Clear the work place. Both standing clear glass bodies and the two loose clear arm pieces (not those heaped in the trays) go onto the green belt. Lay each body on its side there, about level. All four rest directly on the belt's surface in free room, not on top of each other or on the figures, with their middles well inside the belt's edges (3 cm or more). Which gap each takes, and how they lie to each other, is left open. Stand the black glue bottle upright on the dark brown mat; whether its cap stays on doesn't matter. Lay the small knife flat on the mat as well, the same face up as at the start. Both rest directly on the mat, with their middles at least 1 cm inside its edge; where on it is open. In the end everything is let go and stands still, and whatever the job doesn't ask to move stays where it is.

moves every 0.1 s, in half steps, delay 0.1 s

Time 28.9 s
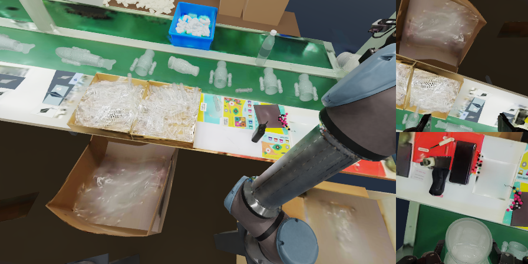C560 R672603387511598519401513493062 L394581305491587548402501480088

R520476518515506503490
R511486510507502500490
R506492506
R502496503
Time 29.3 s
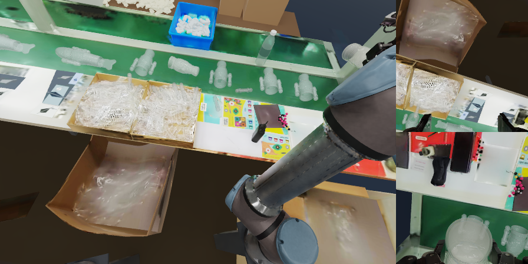C560 R675600389510596527401511497062 L394581305491587548402501480088

R501498502
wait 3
R506510506500500500490
R523536524505502501490
R550578550511506503490
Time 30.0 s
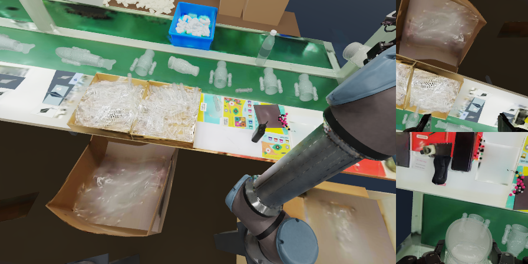C560 R675600390510596527401511497062 L394581305491587548402501480088

R577626576517508506490
R601678596523512507490
R616720606528514509490
R591682584523512507490
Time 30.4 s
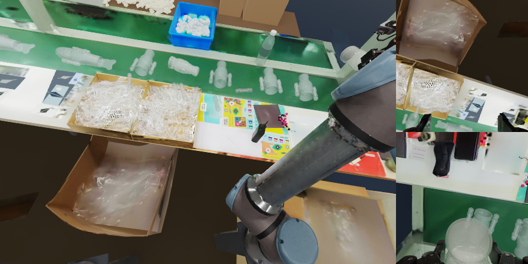C560 R684612398510594533400510501061 L394581305491587548402501480088

R590702579526512508490
R585718573528512509490
R582740568530512508490
R562694550525510506490
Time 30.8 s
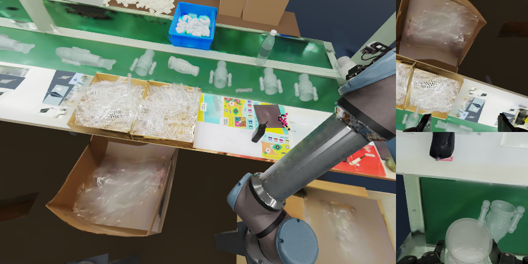C560 R695637409509590543400506507061 L394581305491587548402501480088

R552692541525508506490
R541680530523508507490
R532666523520506507490
R522634515516506507490
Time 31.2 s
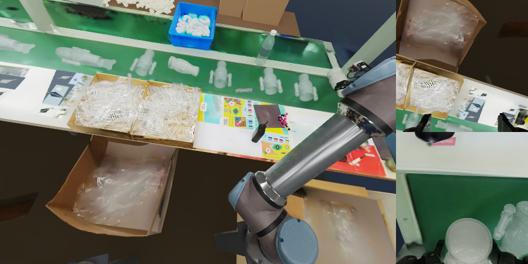C560 R703661415508585552401503511061 L394581305491587548402501480088

R511592507510504506490
R506556503506502503490
R502530499
R500516500
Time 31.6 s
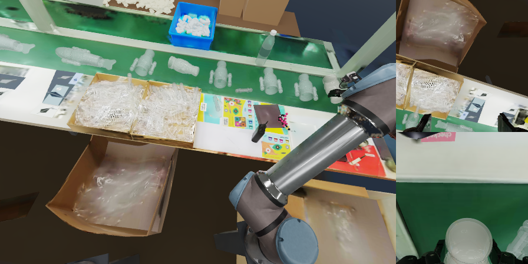C560 R705673417508582557401500513061 L394581305491587548402501480088

R499510498
R499506498
R499504498
hold
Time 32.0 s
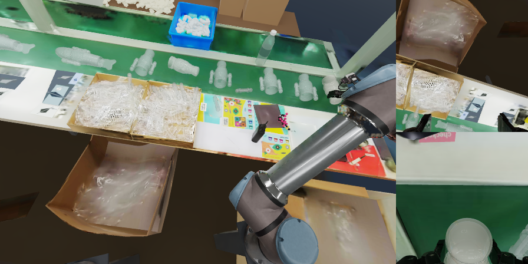C560 R705675417507582557401500513061 L394581305491587548402501480088

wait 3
R500508500
R500516500
R500522500
R500526500
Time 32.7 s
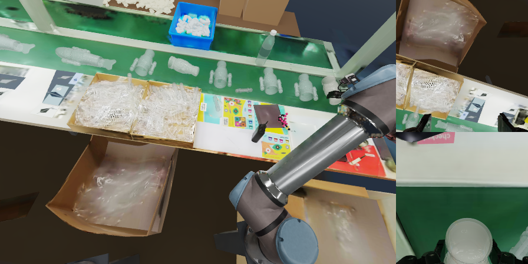C560 R705676416507582557401500513061 L394581305491587548402501480088

R500522500
R500518500
R500512500500500500522
R500508500500500500522
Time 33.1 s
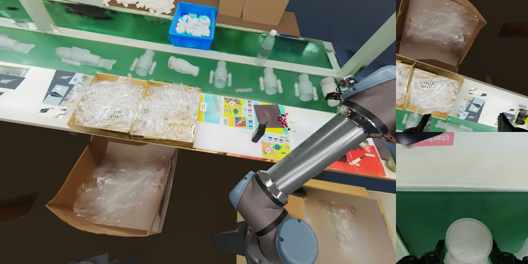C560 R705678416507582557401500513061 L394581305491587548402501480088

R500490500500500500522
R501472502500500500522
R500436493497506502472
R502400483495512503460
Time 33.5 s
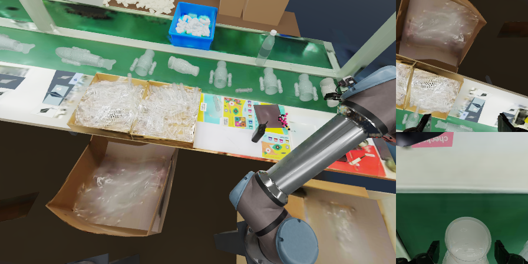C560 R705679416507582557401499513080 L394581305491587548402501480088

R503376450486526508460
R501364418481536511460
R501364386475546517460
R499396403480538514474
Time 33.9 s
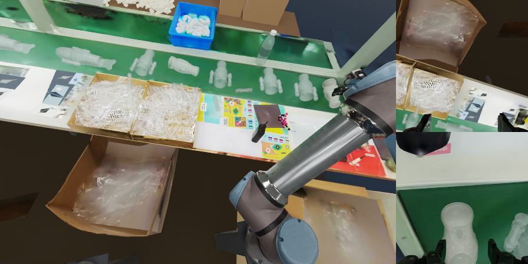C560 R705666411509585552402497522052 L394581305491587548402501480088

R499398392479542515488
R498398383477544516490
R499390368473548518495
R498380355472552519500
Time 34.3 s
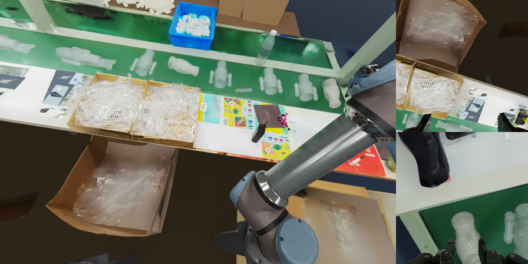C560 R705653398511590542408493539034 L394581305491587548402501480088

R498406385479540515500
R497402384477542516500
R497398381477544516500
R498388367473548518500
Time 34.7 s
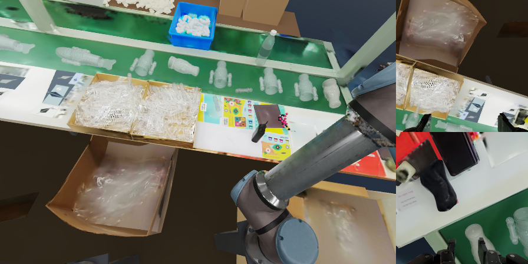C560 R705641383511595530418492557033 L394581305491587548402501480088

R498388369473550518500
R499394375475548517500
R498420409482536513500
R500444440488524507500
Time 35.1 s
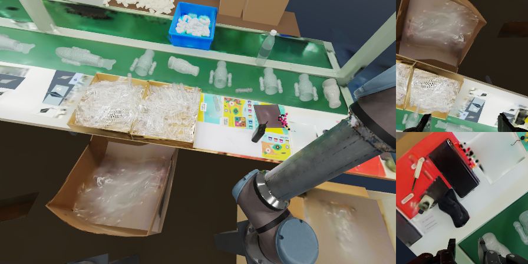C560 R704629368508598517432493573033 L394581305491587548402501480088

R499466466493514504500
R500480484497506502500
R500488493
R501490497
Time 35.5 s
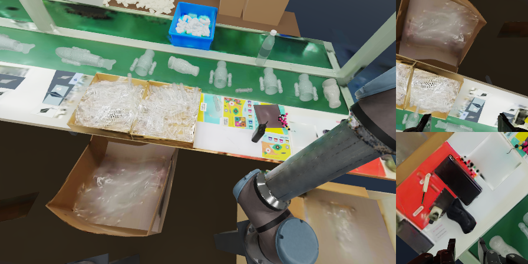C560 R704624362507599513438494578033 L394581305491587548402501480088

R502492499
R502496499
hold
hold
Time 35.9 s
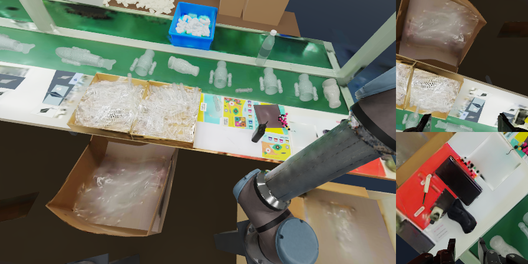C560 R704623362507599512438494578033 L394581305491587548402501480088

hold
R506526487498502501500
R516588449495510503500
R524670395490520506500
R522748339484530512500
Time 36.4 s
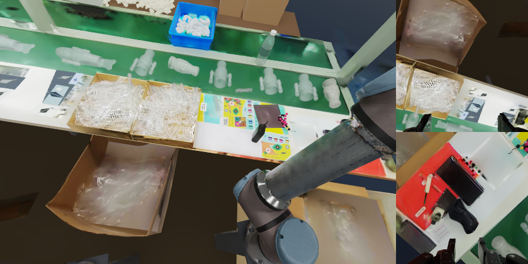C560 R705626359507599512439495579033 L394581305491587548402501480088

R514716357485526511500
R494738332484530512500
R487672375489522509500
R473674367487522510500
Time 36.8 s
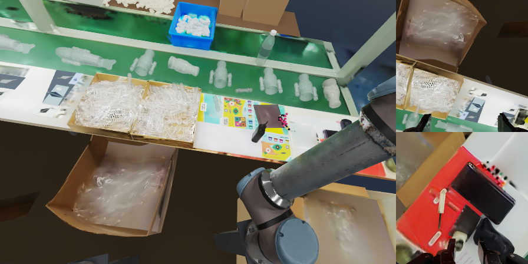C560 R708650344504600506447497585033 L394581305491587548402501480088

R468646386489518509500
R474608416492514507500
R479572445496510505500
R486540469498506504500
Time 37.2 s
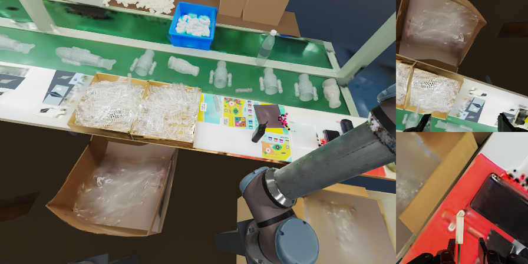C560 R705670328501600501455500589033 L394581305491587548402501480088

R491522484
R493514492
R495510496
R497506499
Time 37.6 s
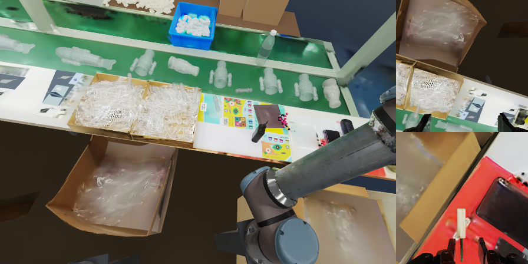C560 R704673326500600500457500590033 L394581305491587548402501480088

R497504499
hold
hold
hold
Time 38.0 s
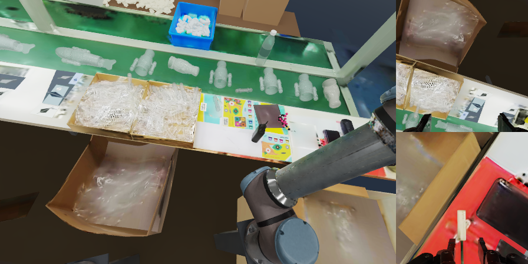C560 R704674325500600500457500590033 L394581305491587548402501480088

hold
R496498493
R489498485500496500500
R486502480
R484502477
R489512481
R493522488
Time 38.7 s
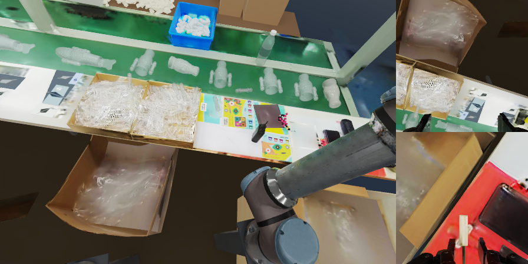C560 R702675323499600500456500590033 L394581305491587548402501480088

R498530492
R500534496
R501540497
R500540500
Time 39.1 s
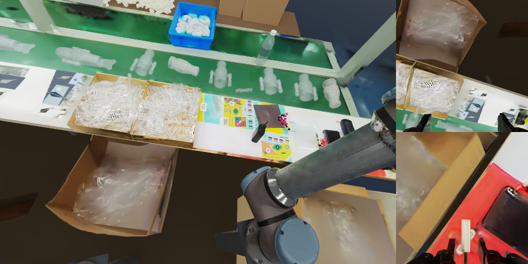C560 R701678322500600500456500590033 L394581305491587548402501480088

R500538500
R500534500
R500526500
R500520500
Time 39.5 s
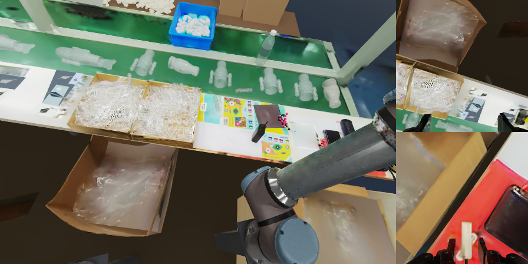C560 R701682322500600500456500590033 L394581305491587548402501480088

R502514499499500498466
R502508499499500498466
R502504499500500500466
hold
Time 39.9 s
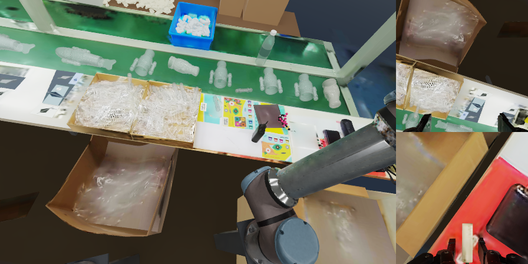C560 R701684322500600500456500590029 L394581305491587548402501480088

R500488500500500500475
R501472502500498500486
R496440505500500500486
R493410509502502499486
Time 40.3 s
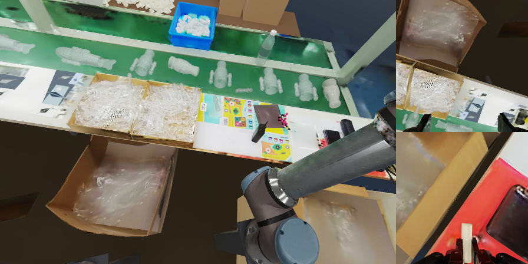C560 R701684322499600500456500590014 L394581305491587548402501480088

R470388527502506499490
R446378543502510499490
R424376561501514497490
R410378571499516498490
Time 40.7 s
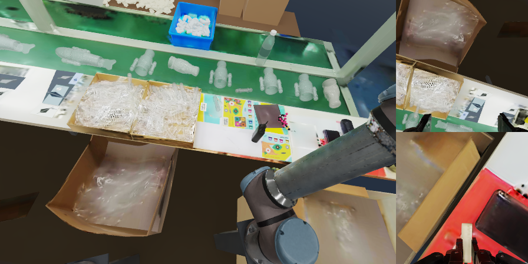C560 R698672324499600500458500591014 L394581305491587548402501480088

R410390571499516498490
R414402567500516500490
R436428549500512500490
R459452533502508499490
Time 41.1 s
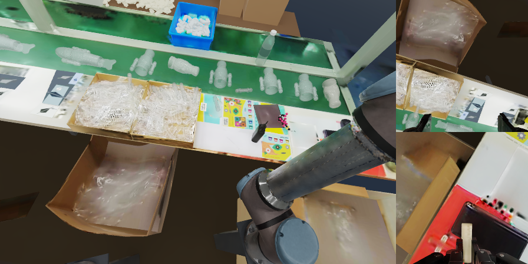C560 R687659333500600500464500593014 L394581305491587548402501480088

R477472520
R490484511
R496490505
R498492504
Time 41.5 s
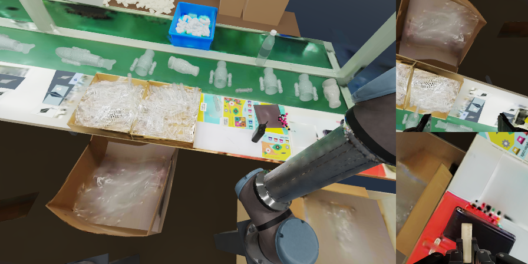C560 R683655336500600500466500594014 L394581305491587548402501480088

R498496501
hold
hold
hold
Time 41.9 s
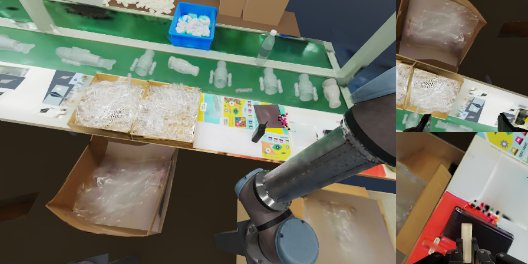C560 R683654336500600500466500594014 L394581305491587548402501480088

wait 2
R494504513
R472512547
R434524597
R388540649
R337554697500502500490
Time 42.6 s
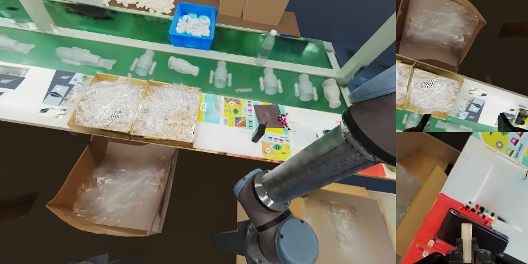C560 R680656341500600500466500594014 L394581305491587548402501480088

R359546664
R319554682
R281562688
R319550650
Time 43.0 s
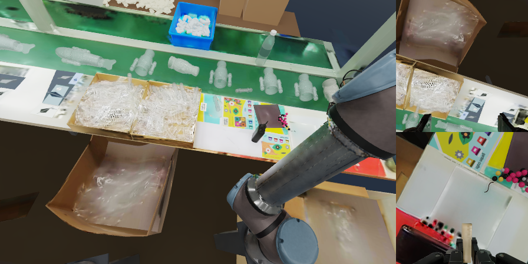C560 R664661360500600500467500594014 L394581305491587548402501480088

R283558652500502500490
R262560644
R307548610
R298550602
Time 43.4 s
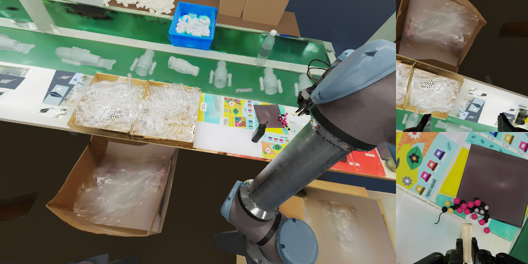C560 R636668381500600500467500594014 L394581305491587548402501480088

R315544583
R343538564
R389526544
R432516526
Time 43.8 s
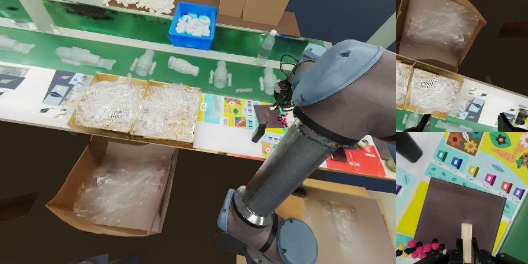C560 R614674392500600500467500595014 L394581305491587548402501480088

R464508514
R483504507
R491502505
R498502504
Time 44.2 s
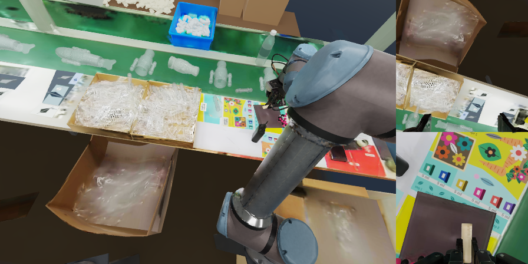C560 R608675394500600500467500595014 L394581305491587548402501480088

hold
hold
hold
hold
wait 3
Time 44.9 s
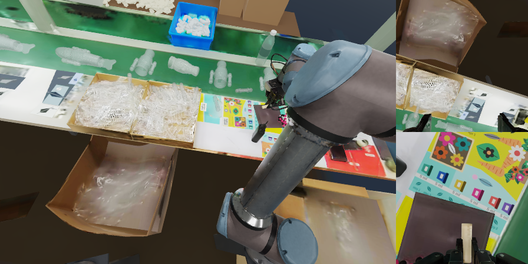C560 R607675395500600500468500595014 L394581305491587548402501480088

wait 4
R499508498
R499516498
R499526498
R499532498
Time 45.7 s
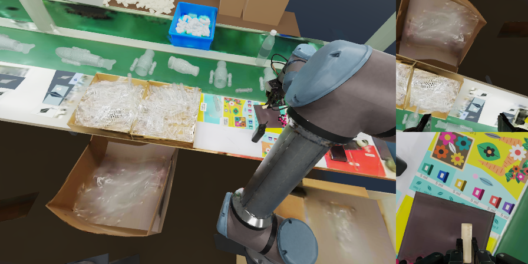C560 R607676394500600500468500595014 L394581305491587548402501480088

R499536498
R500538500
R498536501
R500534500
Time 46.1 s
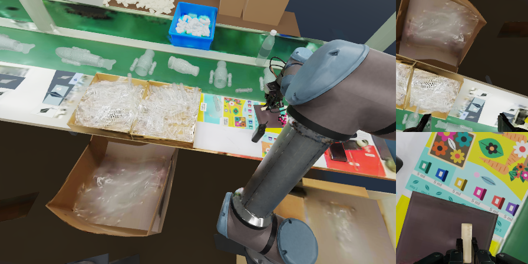C560 R607680394500600500468500595014 L394581305491587548402501480088

R500528500
R499522498
R499516498498502501516
R499512498498502501516
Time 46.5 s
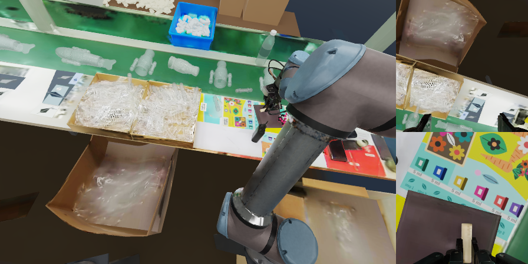C560 R607683394500600500468500595014 L394581305491587548402501480088

R499496498498502501516
R498480501500502500516
R498450501500490500535
R498422504500478500521
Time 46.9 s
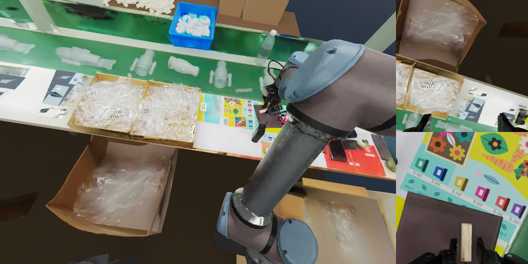C560 R607683394500600500468500595029 L394581305491587548402501480088

R497406502500466500520
R495400503500458500520
R496422500500466500512
R497446502502476499500
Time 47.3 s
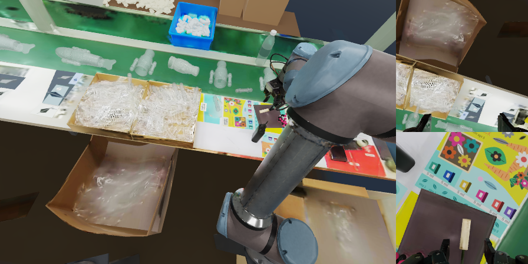C560 R607673394500600500457500590050 L394581305491587548402501480088

R498468501502486499500
R498482501502492499500
R498490501
R498494501
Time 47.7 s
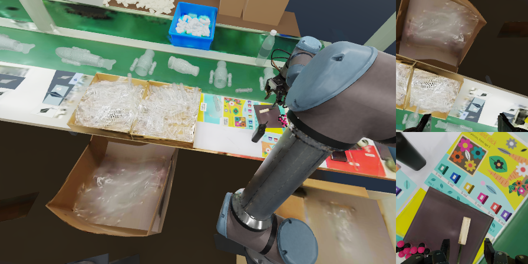C560 R607668394500600500450500587049 L394581305491587548402501480088

hold
hold
hold
hold
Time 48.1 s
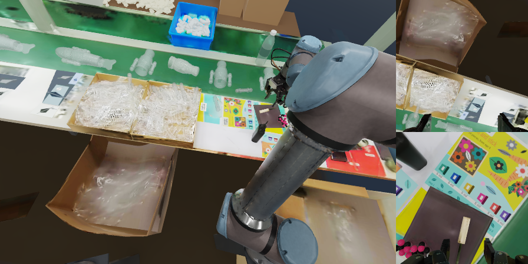C560 R606668394500600500449500586049 L394581305491587548402501480088

R492502502500496500500
R465506511500482500500
R425510523500458500500
R378516532500432500500
R332524538498408501500
R294528540500388500500
